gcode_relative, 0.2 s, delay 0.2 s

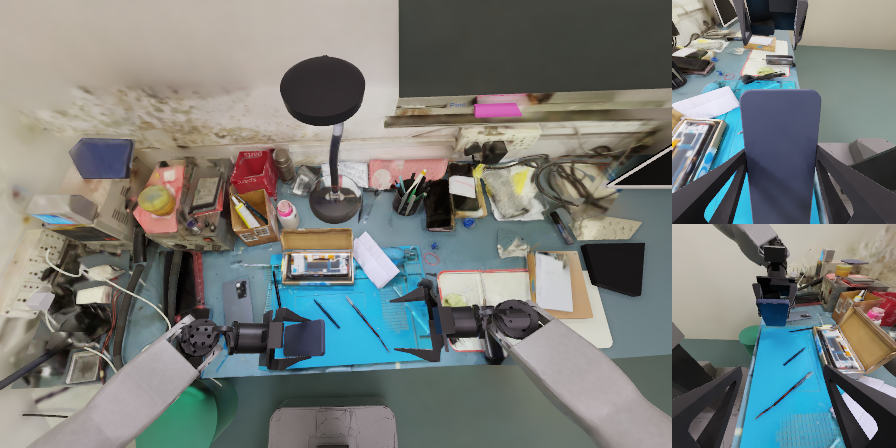R 449 -167 183, 0 95 -31, 100 0 1, 89. L 427 28 142, -3 -89 -45, -100 1 4, 70. Base. Head 0 63. Camera 415 -54 774, 41 1 -91, -2 -100 -3

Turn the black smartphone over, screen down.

T1 G91 G1 X-0.4 Y0.1 Z-0.4 A0.0 B0.0 C0.0 S90.0
T2 G91 G1 X-5.8 Y2.8 Z-16.3 A8.1 B0.2 C-0.4 S50.3
